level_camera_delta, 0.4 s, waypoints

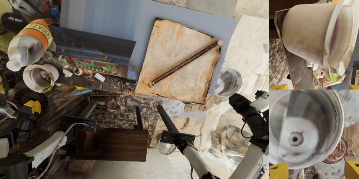R 511 638 -196, 21 92 34, 85 0 -53, 48. L -490 744 -237, 29 37 89, 14 -93 34, 49. Camera 907, 4 97 -22, 100 -4 0

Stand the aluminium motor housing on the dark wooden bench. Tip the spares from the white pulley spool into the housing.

R510515499499501501499 L506499508500501500499
